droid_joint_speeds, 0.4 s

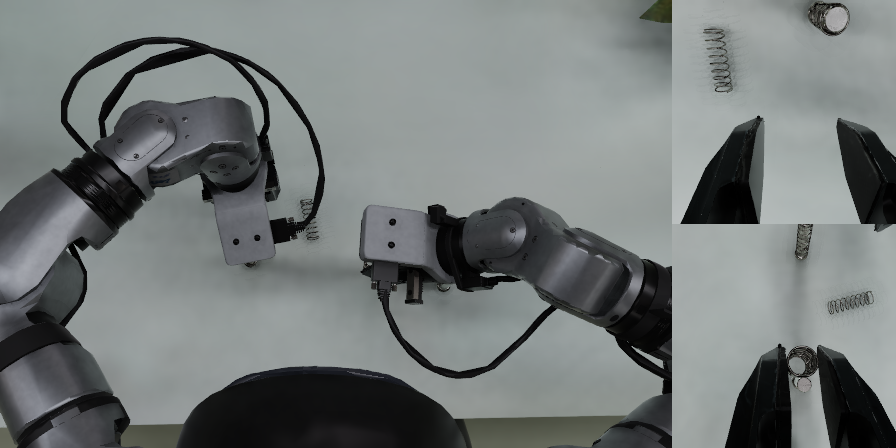R joints -50 -60 41 -35 48 53 34, 212 -30 116, 3 66 -75, 100 -7 -1, 16. L joints -83 50 -74 15 12 -37 -79, 289 104 83, -1 0 -100, -20 98 1, 41. Camera 99 7 718, 24 0 -97, 0 -100 0

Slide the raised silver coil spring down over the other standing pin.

[0.05, -0.08, -0.02, 0.02, -0.04, -0.11, 0.08, 1.00, 0.00, 0.00, 0.00, 0.00, 0.00, 0.00, 0.00, 0.49]
